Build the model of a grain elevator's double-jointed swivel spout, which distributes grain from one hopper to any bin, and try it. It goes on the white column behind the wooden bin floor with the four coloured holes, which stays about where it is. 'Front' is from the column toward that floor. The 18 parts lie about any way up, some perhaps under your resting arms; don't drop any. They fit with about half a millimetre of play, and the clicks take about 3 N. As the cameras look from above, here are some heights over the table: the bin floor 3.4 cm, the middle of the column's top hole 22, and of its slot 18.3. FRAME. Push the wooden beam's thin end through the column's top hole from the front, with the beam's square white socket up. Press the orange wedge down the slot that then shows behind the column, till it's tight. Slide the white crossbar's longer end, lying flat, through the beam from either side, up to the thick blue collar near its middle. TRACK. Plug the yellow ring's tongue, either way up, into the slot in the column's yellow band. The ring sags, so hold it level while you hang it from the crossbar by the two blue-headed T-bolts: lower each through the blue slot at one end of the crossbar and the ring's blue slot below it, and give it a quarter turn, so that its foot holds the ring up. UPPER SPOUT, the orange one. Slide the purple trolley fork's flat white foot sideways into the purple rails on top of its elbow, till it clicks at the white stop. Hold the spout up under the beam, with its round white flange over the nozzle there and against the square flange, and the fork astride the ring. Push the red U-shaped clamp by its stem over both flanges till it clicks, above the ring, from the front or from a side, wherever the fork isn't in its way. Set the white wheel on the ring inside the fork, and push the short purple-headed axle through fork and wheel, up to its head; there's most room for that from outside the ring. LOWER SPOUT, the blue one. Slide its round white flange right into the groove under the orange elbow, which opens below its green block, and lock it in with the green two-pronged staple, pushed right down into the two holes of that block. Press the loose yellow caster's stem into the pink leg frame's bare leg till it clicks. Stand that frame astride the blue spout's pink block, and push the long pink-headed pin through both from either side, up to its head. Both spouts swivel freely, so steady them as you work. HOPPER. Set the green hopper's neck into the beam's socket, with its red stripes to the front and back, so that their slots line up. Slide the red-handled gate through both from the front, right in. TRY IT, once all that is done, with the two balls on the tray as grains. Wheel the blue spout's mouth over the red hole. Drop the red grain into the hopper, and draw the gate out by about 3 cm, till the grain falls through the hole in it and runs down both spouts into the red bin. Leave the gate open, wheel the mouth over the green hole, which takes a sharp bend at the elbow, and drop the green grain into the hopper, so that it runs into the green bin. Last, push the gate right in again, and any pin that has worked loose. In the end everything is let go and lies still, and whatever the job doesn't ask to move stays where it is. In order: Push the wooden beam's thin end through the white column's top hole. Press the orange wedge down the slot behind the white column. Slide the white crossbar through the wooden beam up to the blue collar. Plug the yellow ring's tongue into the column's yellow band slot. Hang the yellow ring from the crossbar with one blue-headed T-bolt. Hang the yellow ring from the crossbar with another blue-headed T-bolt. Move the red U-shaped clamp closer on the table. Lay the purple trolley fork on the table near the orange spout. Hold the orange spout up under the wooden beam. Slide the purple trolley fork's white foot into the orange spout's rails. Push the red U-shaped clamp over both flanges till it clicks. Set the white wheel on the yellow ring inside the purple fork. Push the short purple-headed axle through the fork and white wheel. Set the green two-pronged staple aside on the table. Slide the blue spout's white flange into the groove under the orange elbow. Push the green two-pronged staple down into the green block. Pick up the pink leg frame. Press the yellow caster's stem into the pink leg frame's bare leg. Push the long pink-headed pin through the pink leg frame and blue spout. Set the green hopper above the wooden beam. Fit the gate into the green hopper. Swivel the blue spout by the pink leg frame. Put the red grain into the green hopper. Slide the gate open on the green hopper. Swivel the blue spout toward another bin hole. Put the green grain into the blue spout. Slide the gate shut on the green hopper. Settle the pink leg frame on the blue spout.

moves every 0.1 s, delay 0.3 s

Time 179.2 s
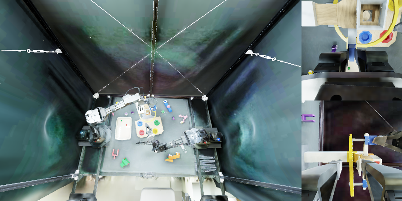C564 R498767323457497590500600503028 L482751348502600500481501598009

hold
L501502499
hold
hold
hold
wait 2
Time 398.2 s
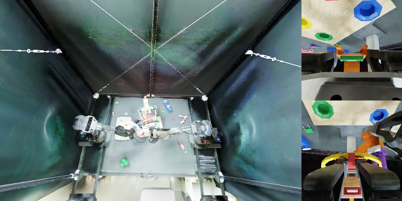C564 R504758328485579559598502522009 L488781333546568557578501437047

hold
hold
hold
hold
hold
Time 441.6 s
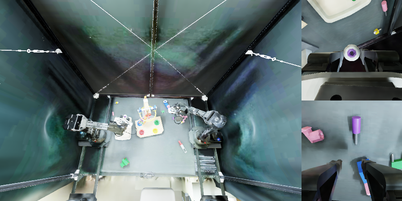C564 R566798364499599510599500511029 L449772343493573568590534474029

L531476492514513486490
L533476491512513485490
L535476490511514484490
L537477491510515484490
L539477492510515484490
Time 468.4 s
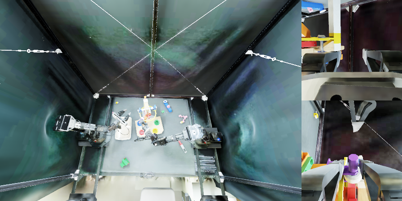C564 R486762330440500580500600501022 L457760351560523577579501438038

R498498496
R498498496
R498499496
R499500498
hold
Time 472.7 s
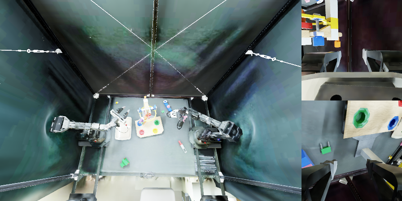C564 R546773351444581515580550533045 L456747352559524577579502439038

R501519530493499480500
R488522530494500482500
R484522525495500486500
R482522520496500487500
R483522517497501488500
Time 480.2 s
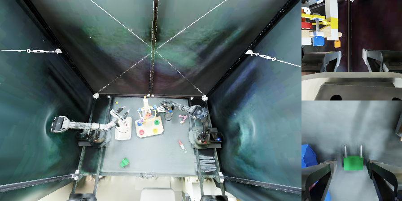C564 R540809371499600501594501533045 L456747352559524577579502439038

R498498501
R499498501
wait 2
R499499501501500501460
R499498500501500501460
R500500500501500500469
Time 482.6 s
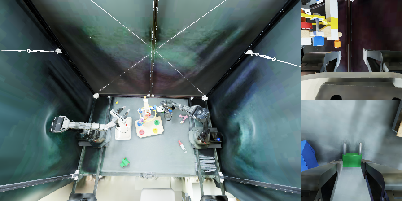C564 R539808371497600503594502533027 L456747352559524577579502439038

R507463482501502501490
R513465471501503501490
R513473463500503501490
R509481461500503501490
R507486462500503501490
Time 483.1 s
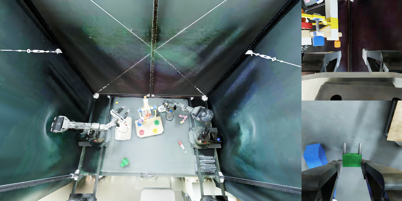C564 R542798366499600502595501532027 L456747352559524577579502439038

R501491461500504500490
R495493460500504500490
R493495458500504500490
R495497473
R496498473500502500490
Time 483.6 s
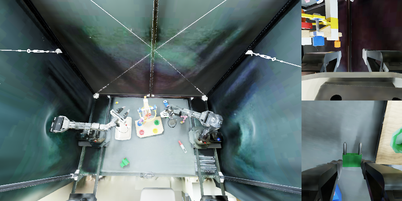C564 R545791349499600502597501525027 L456747352559524577579502439038

R497499470500504500490
R494498461500504501490
R495499472
R493500473500502500490
R490501470500505500490
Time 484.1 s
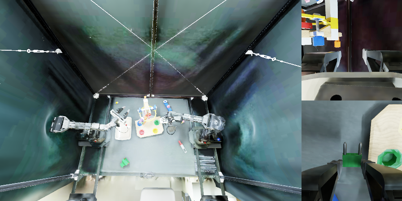C564 R544789333499600503598500519027 L456747352559524577579502439038

R486501461500505501490
R490502473
R488503474500502500490
R485504472500504500490
R481505463500504501490
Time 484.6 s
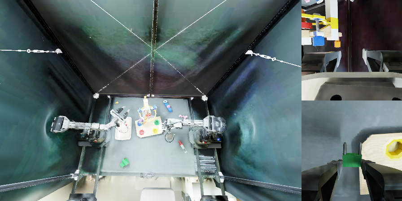C564 R541789320499600503599500514027 L456747352559524577579502439038

R484502473
R483503475499503501490
R479504472499505501490
R477505463500505501490
R471509465500504502490
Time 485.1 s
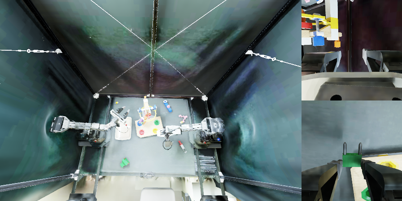C564 R538791308500600504600500508027 L456747352559524577579502439038

R466514471499503502490
R463515477499503502490
R472509486499503502490
R477511488
R478513489
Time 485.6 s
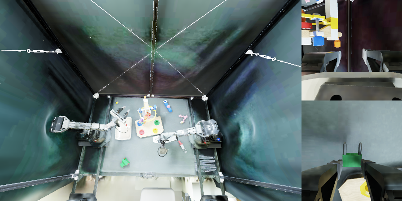C564 R529795295500600504600499501027 L456747352559524577579502439038

R479515489500502502490
R481511490
R485510493
R489509496
R491507497
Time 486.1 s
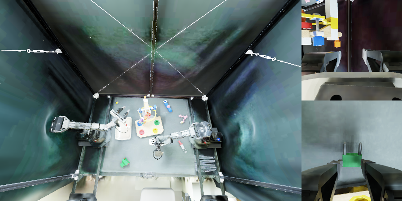C564 R522802291501600504600499498027 L456747352559524577579502439038

R492507498
R493506498
R493506498
R495507499
R496507499
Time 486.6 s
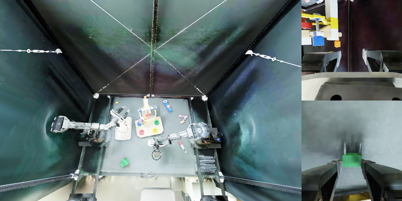C564 R520806290500600505600500497027 L456747352559524577579502439038

R496505499
R497503499
R497502499
R498502499
R498502499
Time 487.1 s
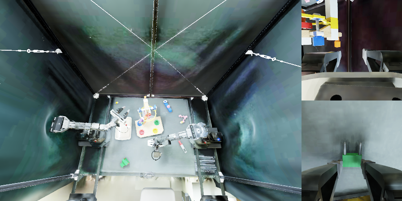C564 R520808290499600504600501498027 L456747352559524577579502439038

R498500499
R498500499
R498500499
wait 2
R499500499500500501514
R498500499500500501514
R499501499500500500511
hold
R499498501
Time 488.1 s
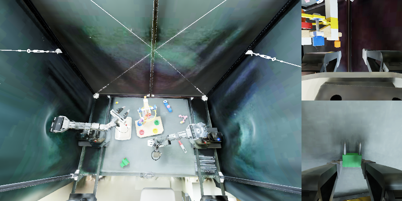C564 R519808290499600504600501497033 L456747352559524577579502439038

R498498501
R498498500
hold
R499498501
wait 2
R500492500 L500502501498499499507
R500486500 L501503502496497500507
R501478508500498502500 L500506505493494501500
R502473517500497503500 L500506506491492501500
R506474528501495503500 L500508505489491501500
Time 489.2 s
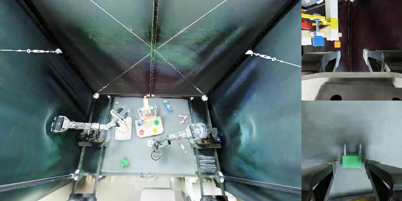C564 R519808290500600505600500497039 L456747352558524577580501440043

R513480537502495502500 L500509504489490502500
R514487534502496501500 L500507503490491501500
R517490533503495501500 L501509500490492502500
R519490534503494502500 L502510498489492502500
R520488537503494502500 L502512497488492502500
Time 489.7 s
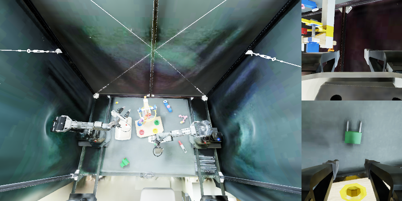C564 R520798298495600505600504503039 L456751354548537579586495450045

R520492539504494501500 L503512494487492502500
R521495540504494501500 L502512493487492503500
R521497539504494501500 L503513491487492503500
R522498540504493501500 L503513489486493503500
R523500540504493500500 L504512487486493503500
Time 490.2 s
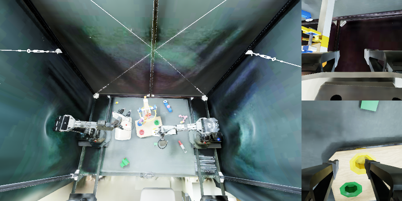C564 R526793313491599509599508513039 L456756353537553577592490463045

R524501538504494500500 L505513486486494503500
R525502537505494500500 L505513484486494503500
R526503537505494499500 L506512482486495503500
R526504536505494499500 L506512480486495503500
R525507537505494499500 L506512479485495503500
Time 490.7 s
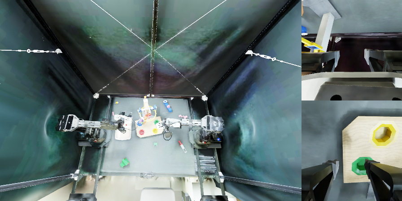C564 R533790330487598513597510524039 L457763348525569568596489475045

R524510537505494498500 L507511477485496503500
R524512537505494498500 L507510476485496503500
R525511536505494498500 L508509474485496503500
R527512535505494497500 L509508473485497503500
R529512534505494497500 L509508472485497503500
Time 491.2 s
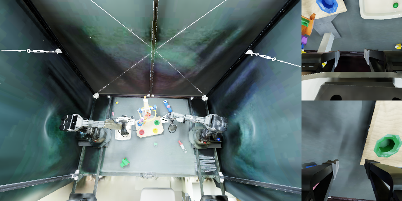C564 R542791348484597520593508535039 L460769339515585551599491487045

R527512530505494497500 L511507466482498503500
R526511525504495497500 L512508460480498503500
R518508514502497497500 L510504470485499502500
R512507505501498497500 L510502468485499502500
R508506499 L512501463482499502500
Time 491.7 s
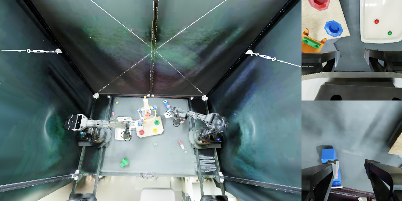C564 R550793361483595526590504543039 L463773329508594532600494493045

R507506498 L511500468485499501500
R506507497 L512499466484500501500
R506506498 L513497462483500502500
R505505498 L512496466485500501500
R503504499 L511495468486501501500
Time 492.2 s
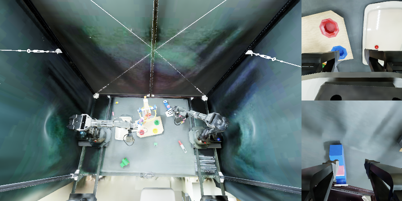C564 R553794364484595527589502545039 L467775316503599510600498497045

R502503500 L510494470487501500500
L509493472488501500500
L508493476489501500500
L507493479491502499500
L505493482492501499500
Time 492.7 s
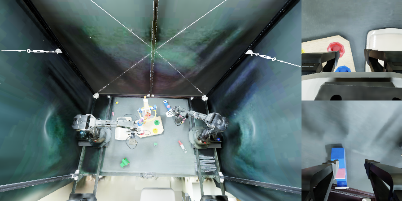C564 R554795364485595527589501546039 L472775305499600490600500498045

L504493485494501499500
L505493486495501498500
L504493488495502498500
L504493487495502498500
L503493487495501499500
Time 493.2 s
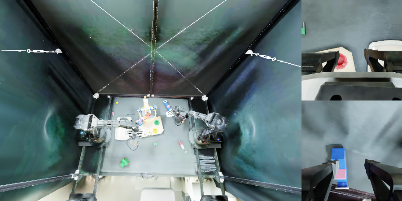C564 R554795364485595527589501546039 L474774299498598480600501498045

L503493488495501499500
L502494490496501499500
L502494493498501498500
L501495494
L501495495
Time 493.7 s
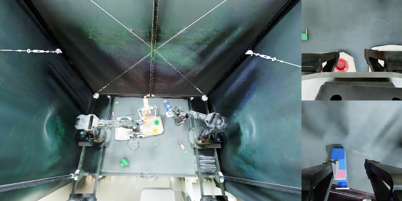C564 R554795364485595527589501546039 L475773296498597475600501497045

L501494494
L501495495
L500496496
L500496498
L500497500
L501498501
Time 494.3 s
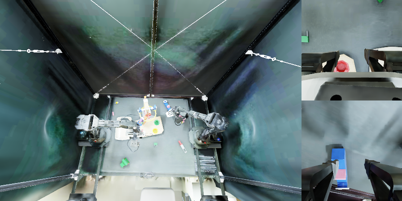C564 R554795364485595527589501546039 L476773295498597474600501496045

L500499500
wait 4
R501496503
R501490506
R500485515
R496478524500500501500
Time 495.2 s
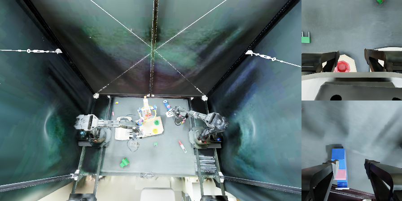C564 R554795364485595527589501546039 L476772295499597474600500496045

R496484534
R496492540
R496497530
R496506520
R495516512501501501500
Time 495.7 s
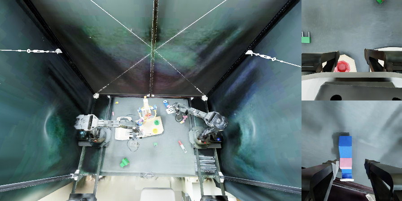C564 R555791372486596525588500547039 L476772295499597474600500496045

R495513509
R496512507
R497513506
R498510504
R499510503
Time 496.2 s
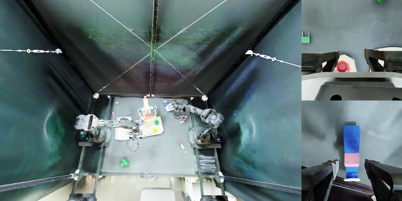C564 R554796378486596525589501546039 L476772295499597474600500496045

R499510502
R500510502
R500508502
R500507501
R500507501
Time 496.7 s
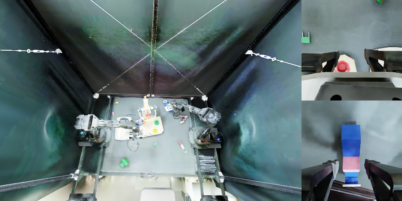C564 R553801380485595526589501546039 L476772295499597474600500496045

R501507501
R500507501
R500504501
R501502500
hold
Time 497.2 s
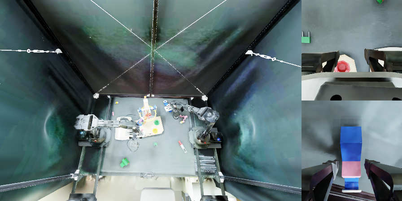C564 R552804381485595526589501546039 L476772295499597474600500496045

hold
hold
hold
hold
hold
hold
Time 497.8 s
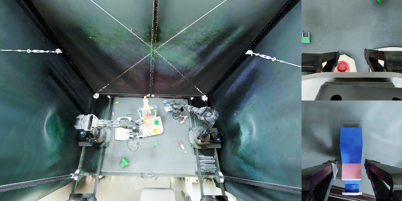C564 R552805381486595526589501546039 L476772295499597474600500496045

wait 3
R500499500500500500461
R500499500500500500461
R500499500500500500475
R500499500500500500475
R500499500500500500475
hold
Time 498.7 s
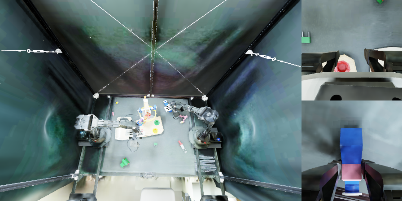C564 R553805381486596526589501545025 L476772295499597474600500496045

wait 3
R499492500 L506504499
R499486501 L512508499
R497477496 L522517498500501501500
R495471493502499500490 L529523498499502501500
R490476482503498499490 L531528497
R485484471504497497490 L532531496499502500500
R486492467503496496490 L529528496
R490498464504496496490 L527530496
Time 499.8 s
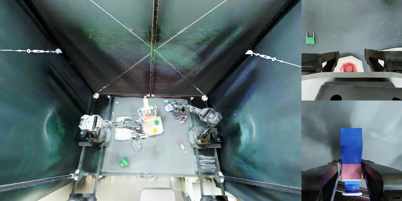C564 R554799379488596526590500544025 L483777294499597474600500495045

R493499463505496496490 L527532496500502500500
R493499462506495496490 L528533495
R495501471504495497490 L520524496
R496501471505495498490 L515520497500502500500
R497502467507496498490 L514519497
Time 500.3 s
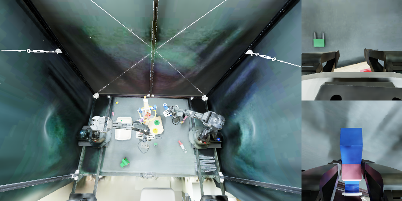C564 R549795365491594532589493546025 L495790293499596474600500493045

R494502462508495498490 L514519498
R493501458509493500490 L509512498
R495500459510493502490 L505505499
R496500465508493502490 L502502499
R496500465508492503490 L501502499
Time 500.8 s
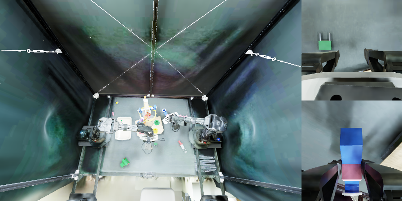C564 R547794350490591541587488548025 L502798292498597474600500492045

R496500463509492505490 L501502499
R496500467508492505490
R495500465507491506490
R495501463507491508490
R495501465506491507490
